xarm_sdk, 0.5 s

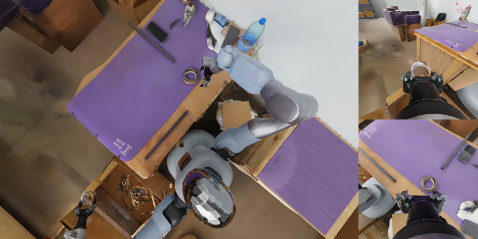R 349 -439 790, 22 19 -96, 64 -76 0, 103. L 399 639 665, 58 -45 -68, -61 -79 1, 83. Camera 229 -94 1739, 5 -6 -100, -75 -66 0
right.set_servo_cartesian([349.2, -439.4, 789.9, -179.9, -16.8, 40.1])
right.set_gripper_position(848)
left.set_servo_cartesian([399.5, 639.4, 665.0, 178.9, -47.3, -36.7])
left.set_gripper_position(680)

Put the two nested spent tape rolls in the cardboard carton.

right.set_servo_cartesian([349.2, -439.3, 789.8, -179.9, -16.8, 40.2])
right.set_gripper_position(850)
left.set_servo_cartesian([357.8, 673.8, 650.3, 179.3, -46.1, -35.3])
left.set_gripper_position(649)
